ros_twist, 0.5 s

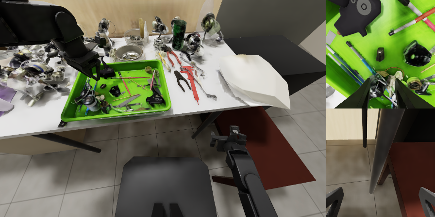R 385 -278 -161, 83 -11 -55, -3 -99 15, 99. L 525 291 78, -4 3 -100, -45 -89 -1, 34. Base. Camera 221 24 356, 51 0 -86, 1 -100 1

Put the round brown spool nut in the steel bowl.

right_twist: {linear: {x: 0.000, y: 0.000, z: 0.000}, angular: {x: 0.00, y: 0.00, z: 0.00}}
right_gripper: {position: 0.099}
left_twist: {linear: {x: -0.076, y: -0.063, z: 0.001}, angular: {x: 0.15, y: 0.28, z: -0.11}}
left_gripper: {position: 0.034}
cmd_vel: {linear: {x: 0.000, y: 0.000}, angular: {z: 0.002}}
